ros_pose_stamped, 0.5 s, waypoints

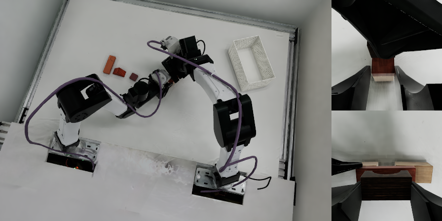R 395 -46 79, 31 46 -83, 82 -58 -2, 59. L 357 -18 50, 80 -56 -23, -58 -82 0, 28. Camera -31 -84 998, 26 5 -96, 21 -98 0
right_pose: {position: {x: 0.3947, y: -0.0457, z: 0.0793}, orientation: {x: -0.851, y: -0.437, z: -0.255, w: 0.140}}
right_gripper: {position: 0.0588}
left_pose: {position: {x: 0.3568, y: -0.0175, z: 0.0504}, orientation: {x: 0.747, y: -0.238, z: 0.592, w: 0.186}}
left_gripper: {position: 0.0284}

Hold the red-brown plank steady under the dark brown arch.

right_pose: {position: {x: 0.3953, y: -0.0442, z: 0.0720}, orientation: {x: -0.850, y: -0.438, z: -0.256, w: 0.142}}
right_gripper: {position: 0.0429}
left_gripper: {position: 0.0139}
